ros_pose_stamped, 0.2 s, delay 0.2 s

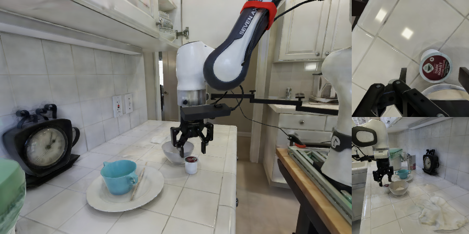R 482 50 65, -2 -2 -100, 87 50 -3, 74. Camera 414 579 324, 22 -95 -24, -97 -22 -2
pose: {position: {x: 0.4818, y: 0.0500, z: 0.0650}, orientation: {x: -0.502, y: -0.865, z: 0.015, w: 0.004}}
gripper: {position: 0.0740}

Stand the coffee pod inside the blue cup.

pose: {position: {x: 0.4864, y: 0.0548, z: 0.0459}, orientation: {x: -0.501, y: -0.865, z: -0.001, w: -0.001}}
gripper: {position: 0.0742}
